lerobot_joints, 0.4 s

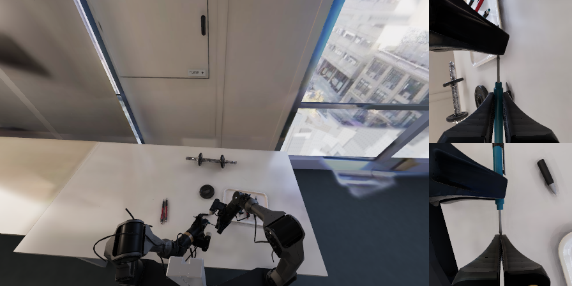R joints 32 101 -53 41 53 -64, 194 -50 69, -25 42 -87, 88 -29 -38, 1. L joints -76 100 -23 -49 -47 94, 208 15 69, 71 -45 -54, -52 18 -84, 9. Camera -100 -42 952, 71 4 -71, 6 -100 1
{"right_j1.pos": 31.5, "right_j2.pos": 100.9, "right_j3.pos": -53.0, "right_j4.pos": 40.9, "right_j5.pos": 53.1, "right_j6.pos": -63.8, "right_grip.pos": 1, "left_j1.pos": -76.0, "left_j2.pos": 100.3, "left_j3.pos": -23.0, "left_j4.pos": -48.8, "left_j5.pos": -47.2, "left_j6.pos": 94.4, "left_grip.pos": 9}

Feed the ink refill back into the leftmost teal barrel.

{"right_j1.pos": 31.5, "right_j2.pos": 100.9, "right_j3.pos": -53.0, "right_j4.pos": 40.9, "right_j5.pos": 53.1, "right_j6.pos": -63.9, "right_grip.pos": 0, "left_j1.pos": -77.7, "left_j2.pos": 101.2, "left_j3.pos": -25.5, "left_j4.pos": -52.0, "left_j5.pos": -46.5, "left_j6.pos": 96.1, "left_grip.pos": 0}
